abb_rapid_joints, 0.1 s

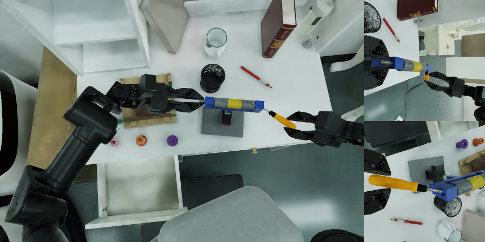R joints 54 -62 -45 -141 -21 38 50, 324 -312 189, 35 43 -84, 90 -40 17, 24. L joints -33 39 -41 -104 30 23 -57, 415 -39 230, -6 -94 -35, -100 6 -1, 11. Camera 201 41 1003, 20 -2 -98, -10 -99 0
T_ROB_R: MoveAbsJ [54.0,-62.4,-45.0,-141.1,-20.9,38.2,50.3], vmax, fine, tool0;
T_ROB_R: g_MoveTo 23.7;
T_ROB_L: MoveAbsJ [-33.4,38.8,-40.9,-104.3,29.7,22.7,-56.9], vmax, fine, tool0;
T_ROB_L: g_MoveTo 10.7;

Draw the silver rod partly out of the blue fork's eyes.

T_ROB_R: MoveAbsJ [52.7,-63.5,-42.6,-143.2,-24.4,39.6,49.4], vmax, fine, tool0;
T_ROB_R: g_MoveTo 0.0;
T_ROB_L: MoveAbsJ [-33.2,38.3,-41.3,-104.3,29.9,22.4,-57.3], vmax, fine, tool0;
T_ROB_L: g_MoveTo 0.0;
